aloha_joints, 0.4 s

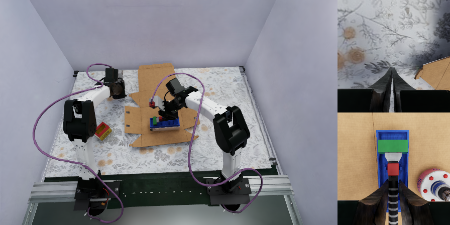R joints 32 111 86 -42 -33 -55, 329 -17 92, -1 63 -78, 100 5 3, 15. L joints -7 124 92 -22 1 -10, 519 228 40, 60 -10 -80, 0 -99 12, 0. Camera -144 -28 913, 53 -1 -85, -3 -100 -1
[-0.130, 2.157, 1.606, -0.376, 0.023, -0.172, 0.00, 0.557, 1.931, 1.494, -0.738, -0.582, -0.952, 0.16]

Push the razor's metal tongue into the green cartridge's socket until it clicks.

[-0.129, 2.155, 1.610, -0.380, 0.027, -0.171, 0.00, 0.556, 1.972, 1.489, -0.724, -0.581, -0.954, 0.00]
